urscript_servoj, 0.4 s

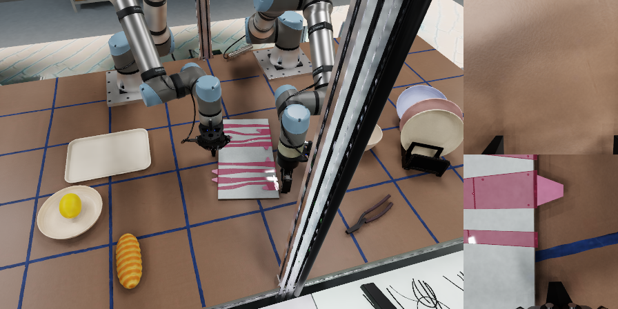R joints 104 -64 109 -135 -91 27, 518 -106 16, 0 0 -100, -23 -97 -1, 0. L joints -101 -136 -74 -59 90 -82, 706 103 5, 0 0 -100, 94 -33 0, 88. Camera 1324 -241 918, -65 16 -75, 25 97 0
servoj([1.8172, -1.1103, 1.8949, -2.3614, -1.5808, 0.4676]) # right
rq_move(254) # right
servoj([-1.7614, -2.3750, -1.2932, -1.0382, 1.5762, -1.4290]) # left
rq_move(1) # left

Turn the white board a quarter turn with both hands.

servoj([1.8172, -1.1094, 1.8934, -2.3611, -1.5808, 0.4676]) # right
servoj([-1.7641, -2.3813, -1.2891, -1.0349, 1.5763, -1.4279]) # left
rq_move(2) # left
